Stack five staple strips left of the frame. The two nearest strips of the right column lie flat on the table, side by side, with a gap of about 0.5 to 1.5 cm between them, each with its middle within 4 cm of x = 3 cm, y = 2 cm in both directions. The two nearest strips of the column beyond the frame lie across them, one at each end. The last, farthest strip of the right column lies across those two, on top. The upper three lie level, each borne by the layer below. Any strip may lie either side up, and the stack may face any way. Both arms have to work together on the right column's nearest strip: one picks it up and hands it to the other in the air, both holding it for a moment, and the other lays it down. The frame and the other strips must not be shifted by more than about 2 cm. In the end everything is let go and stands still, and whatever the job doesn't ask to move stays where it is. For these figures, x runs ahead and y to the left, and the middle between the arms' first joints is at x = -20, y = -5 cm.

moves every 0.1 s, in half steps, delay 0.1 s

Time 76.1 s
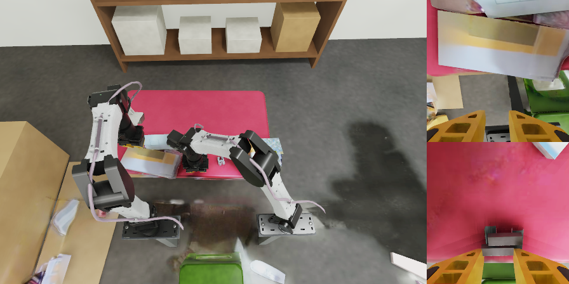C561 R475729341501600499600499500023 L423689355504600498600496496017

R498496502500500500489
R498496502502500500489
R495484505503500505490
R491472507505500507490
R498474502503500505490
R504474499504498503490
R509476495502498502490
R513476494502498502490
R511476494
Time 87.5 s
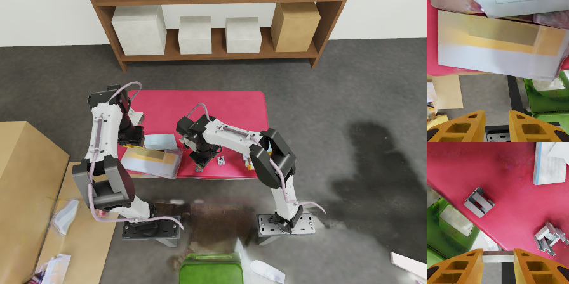C561 R484715343500600499562501579023 L423689355504600498600496496017

R469508501502460500490
R476516508502456502490
R482512509502464502490
R482516509502460502490
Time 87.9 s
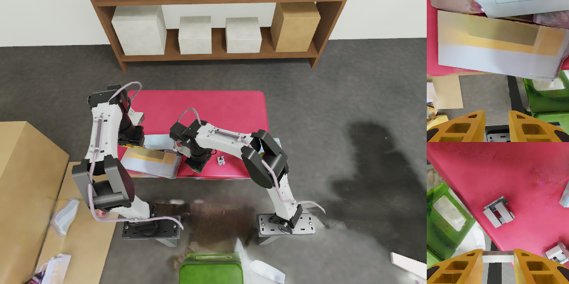C561 R482719342501600498547501588023 L423689355504600498600496496017

R487516508502460502490
R489518506502462502490
R493520505500460500490
R498520502498460498490
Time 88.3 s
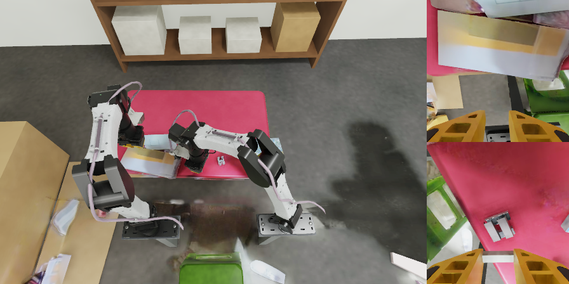C561 R480722344500600499532501595023 L423689355504600498600496496017

R500524500499458496490
R500522500499452496490
R500518500499448496490
R500516500498458498490
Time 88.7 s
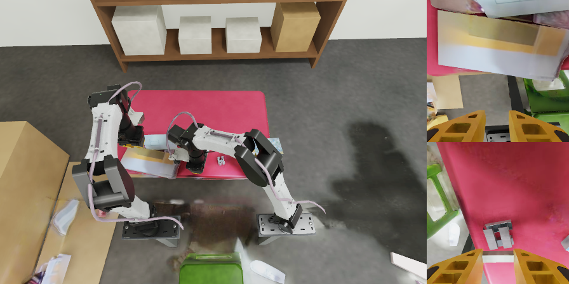C561 R481725345502600499512501599023 L423689355504600498600496496017

R498514500500472500490
R498510500500484500490
R502506498498490498490
R502504498498494498490
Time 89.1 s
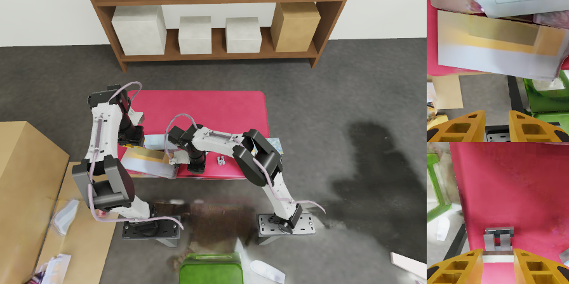C561 R481726345501600499502501600023 L423689355504600498600496496017

R502504498
R502504498
hold
hold
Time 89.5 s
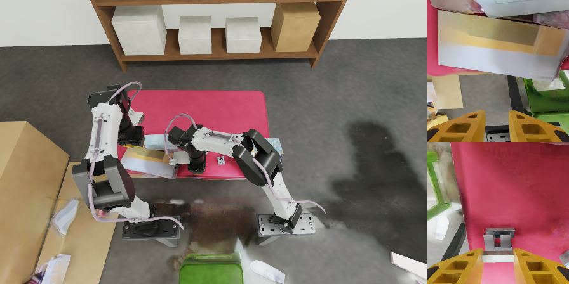C561 R481726345502600499501501600023 L423689355504600498600496496017

hold
hold
hold
R498500502
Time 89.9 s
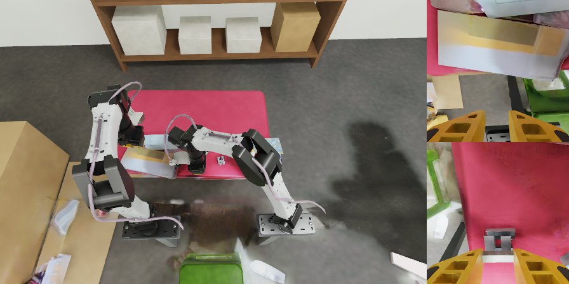C561 R481727345502600499500501600023 L423689355504600498600496496017

R498504500
R498502500500500500514
R500502500498500500511
R500500500500500500507
hold
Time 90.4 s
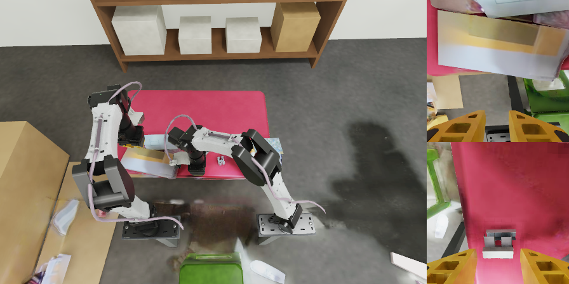C561 R481727345503600498500502600034 L423689355504600498600496496017

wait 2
R495486503501500504500
R493474505503500507500
R491456507506500511500
R486438510510500516500
R486414510508500511509
R489394508505500505509
R482394513503500505511
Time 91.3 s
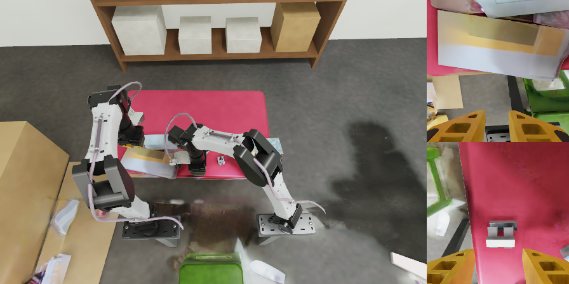C561 R482721344505600497500503600043 L423689355504600498600496496017

R477404514505500509507
R482438511505500509500
R487466508505500507500
R491478507503500505500
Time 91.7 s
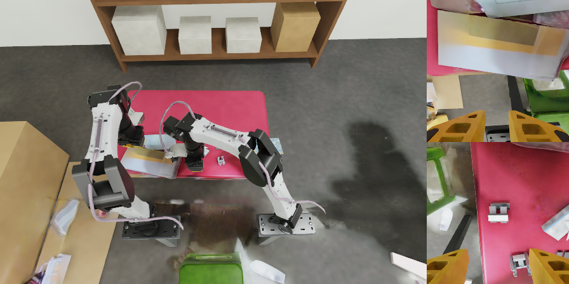C561 R480711346504600498500502600049 L423689355504600498600496496017

R491480505
R491482507503500507500
R491486505503500505500
R493486505
